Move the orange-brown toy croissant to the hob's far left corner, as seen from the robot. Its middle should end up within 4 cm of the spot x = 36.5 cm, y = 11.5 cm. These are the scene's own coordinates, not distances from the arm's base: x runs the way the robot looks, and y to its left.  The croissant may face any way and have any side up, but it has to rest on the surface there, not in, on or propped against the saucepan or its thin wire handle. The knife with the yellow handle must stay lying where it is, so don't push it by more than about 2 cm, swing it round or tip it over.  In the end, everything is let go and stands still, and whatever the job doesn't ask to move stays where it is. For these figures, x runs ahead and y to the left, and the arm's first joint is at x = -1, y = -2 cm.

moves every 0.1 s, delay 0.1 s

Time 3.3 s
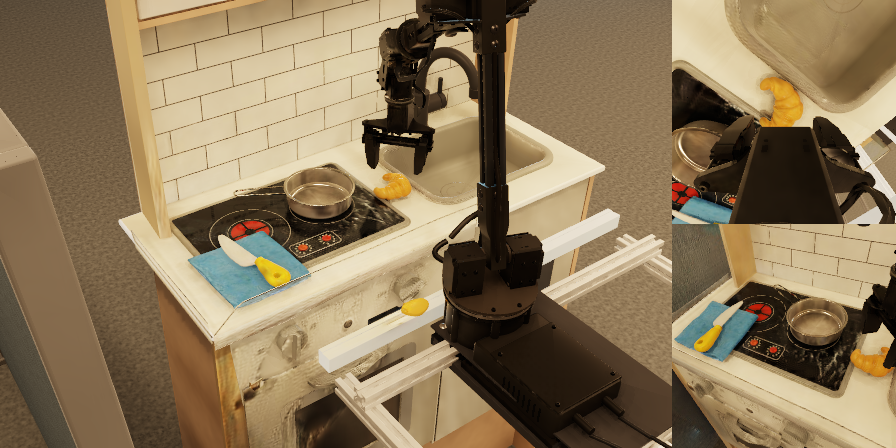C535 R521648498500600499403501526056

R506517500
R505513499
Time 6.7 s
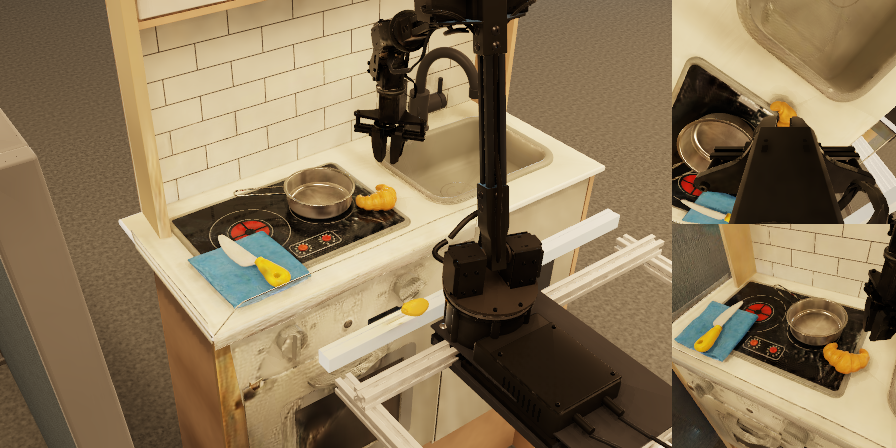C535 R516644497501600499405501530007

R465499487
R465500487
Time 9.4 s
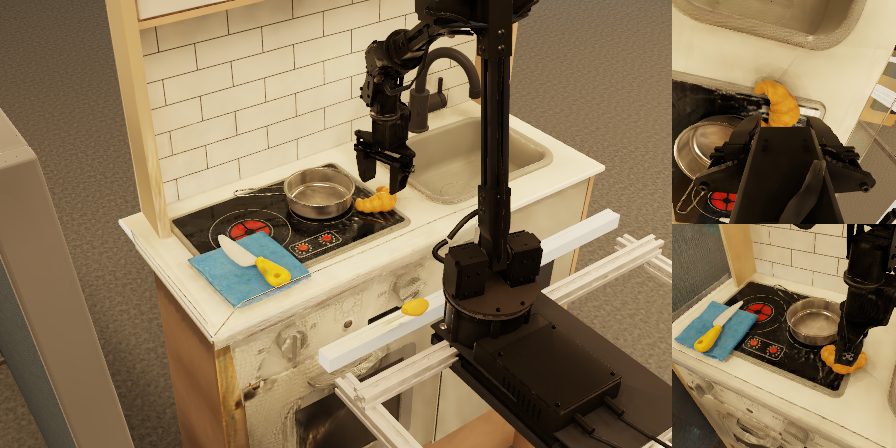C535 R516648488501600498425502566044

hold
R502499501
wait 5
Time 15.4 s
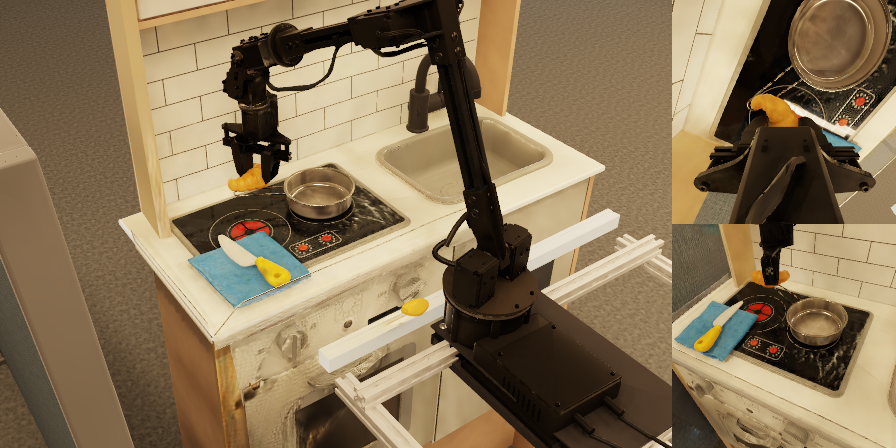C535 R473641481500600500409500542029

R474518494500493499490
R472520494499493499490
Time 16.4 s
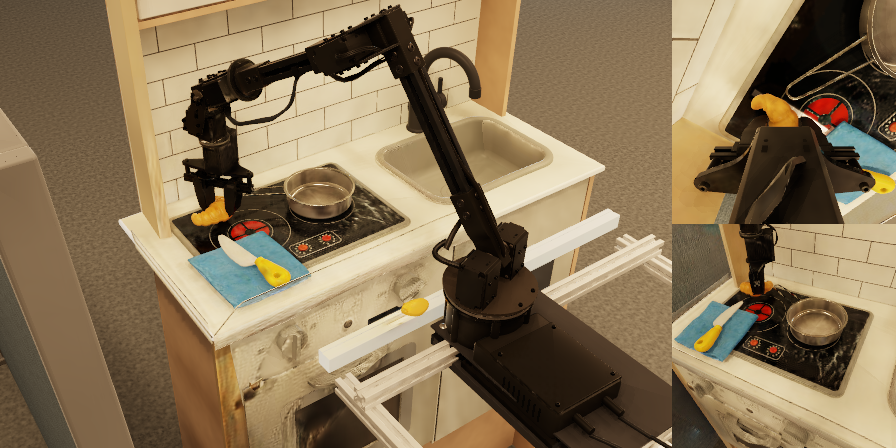C535 R461652479500600500406500533029

R497512498
R497511497
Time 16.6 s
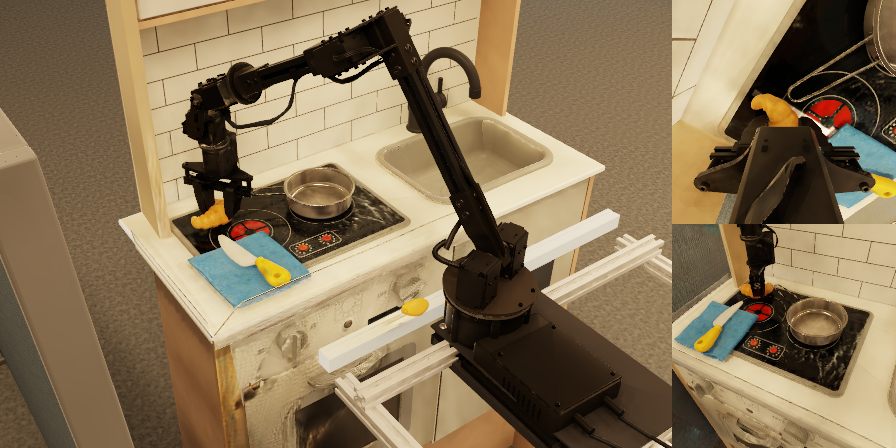C535 R461653479500600500406500533029

R497508497
R498505497
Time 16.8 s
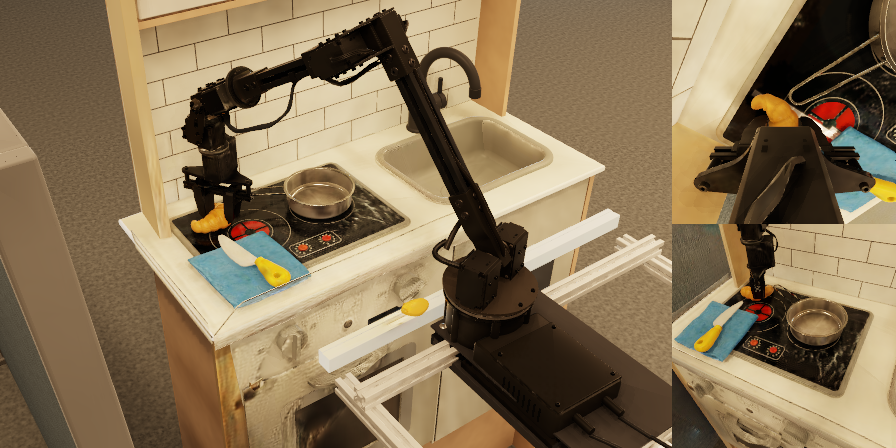C535 R461655479500600500406500534029

R498504497
R498504497
R499504498
R499504498
R498505497
R498504497
R499504498
R498504498
R498505497
R498504497
R498504497
R498504497500499499528
R498504497500499499528
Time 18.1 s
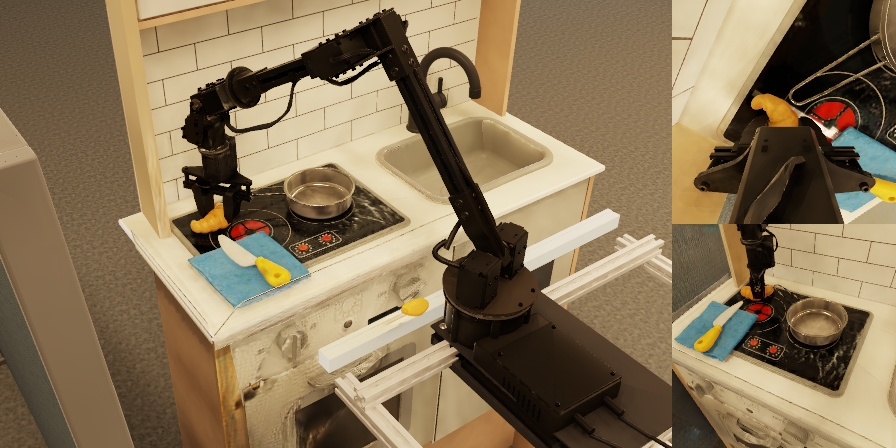C535 R461655479500600500406500534030

R498504497499499499524
R498504498499499500505
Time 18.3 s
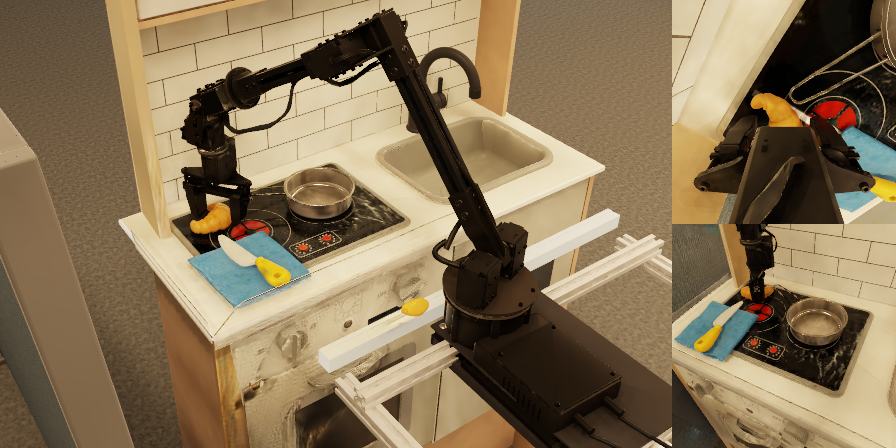C535 R461655479500600500406500534052

R499504498
R499504498
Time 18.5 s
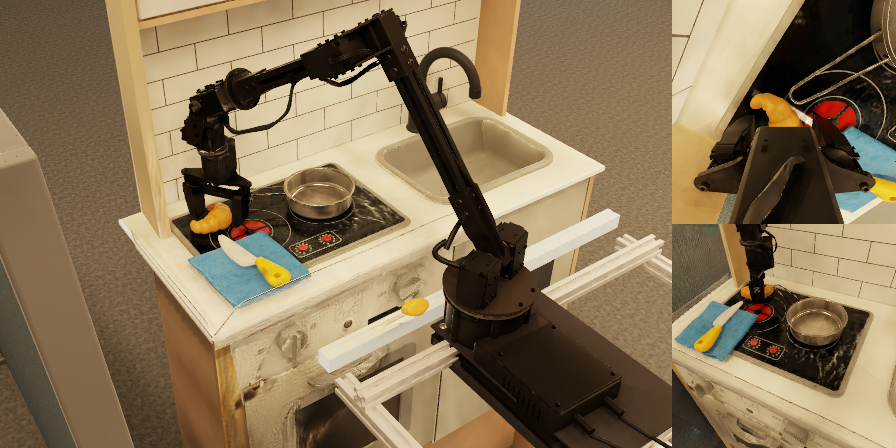C535 R461655479500600500406500534055

R498503498
R498494498
R499485499
R499473498
R499463498
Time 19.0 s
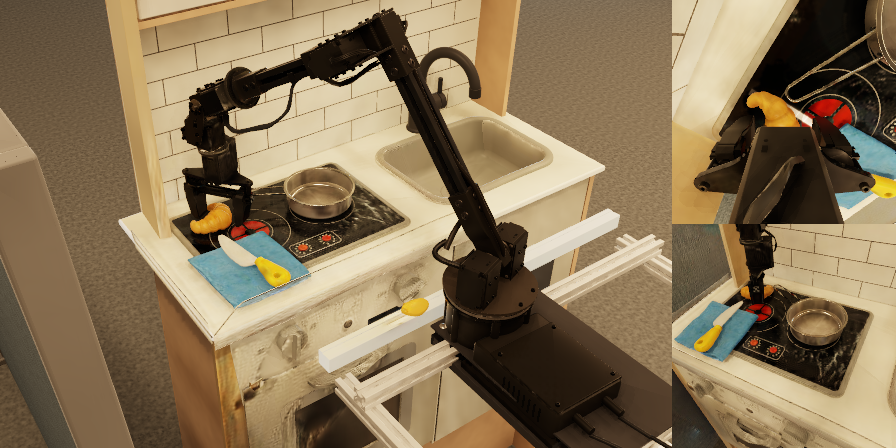C535 R461655478502600499406502534055

R508462492
R518467485
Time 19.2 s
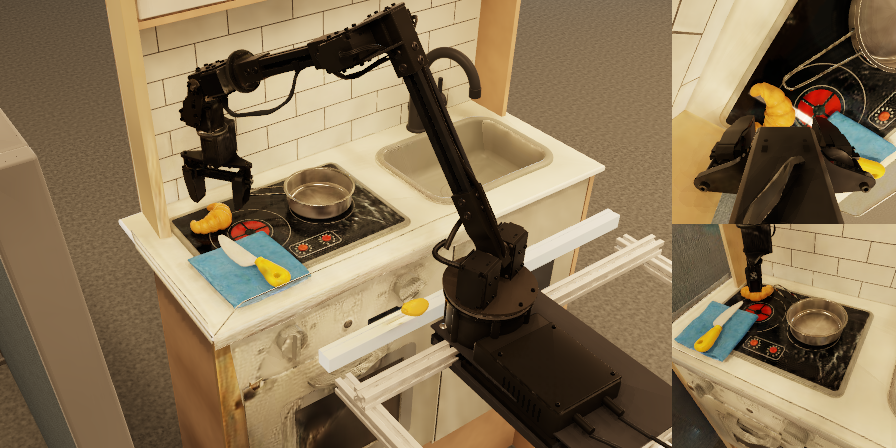C535 R462646478501600499406501534055

R514480488
R505493495
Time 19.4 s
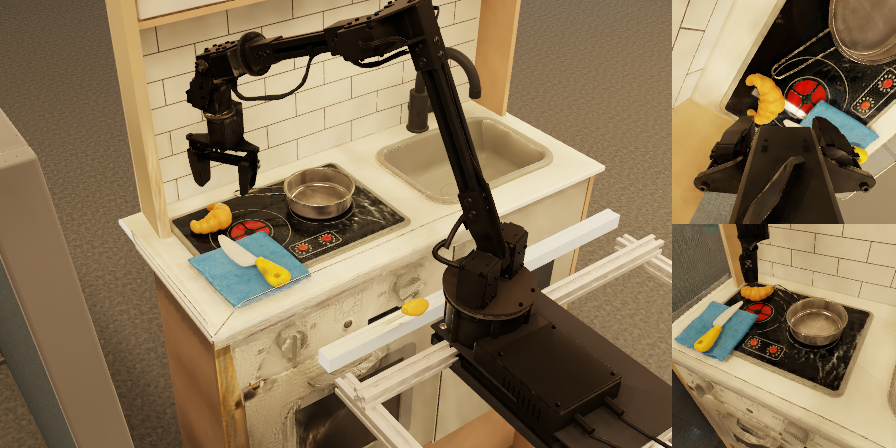C535 R465640476499600500406499534055

hold
R500501498
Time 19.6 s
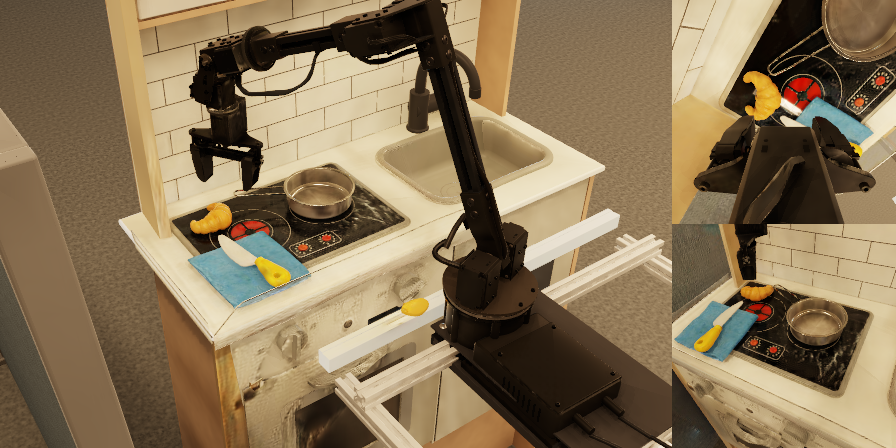C535 R465639475499600500406499534055

R500501498
R500501498
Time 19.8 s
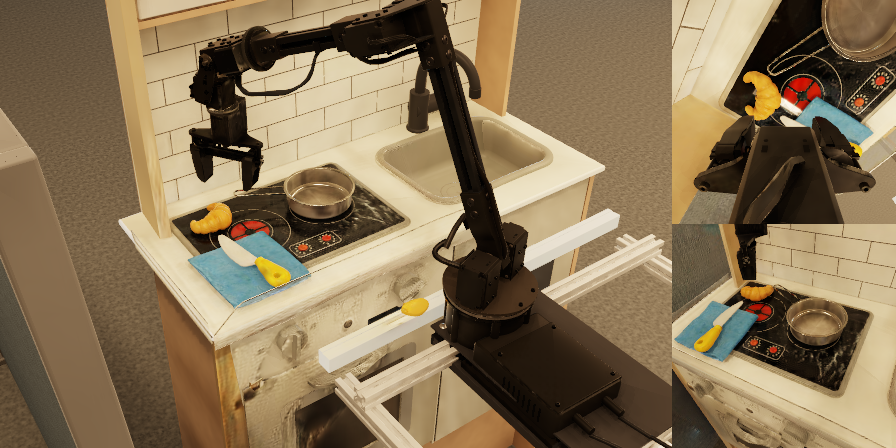C535 R465639475499600500406499534055

R500501498
R500501498
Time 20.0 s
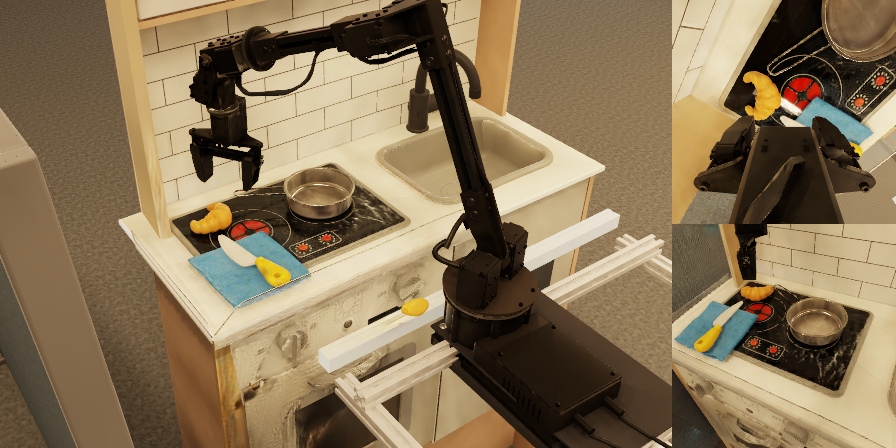C535 R465639475499600500406499534055

R500501498
R500501498
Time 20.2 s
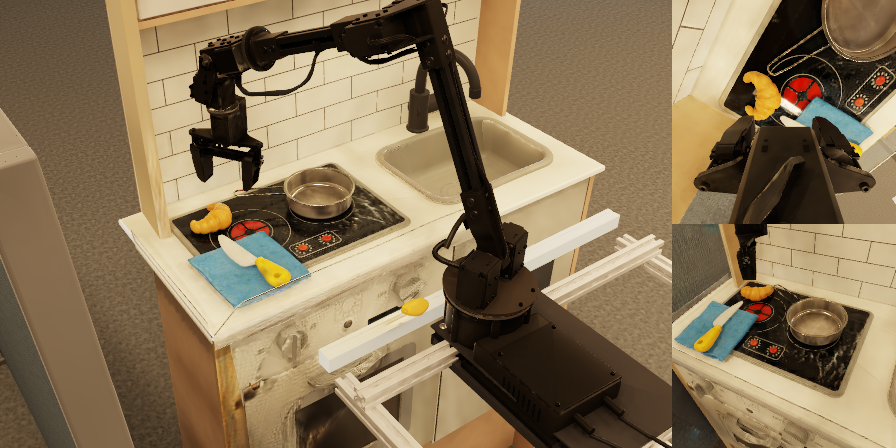C535 R465639475499600500406499534055

R500501498
R500501498
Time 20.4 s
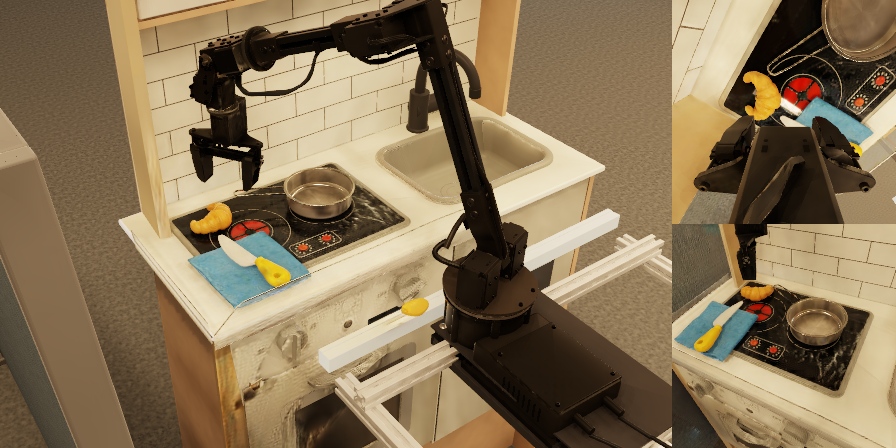C535 R465639475499600500406499534055

R500501498
R500501498
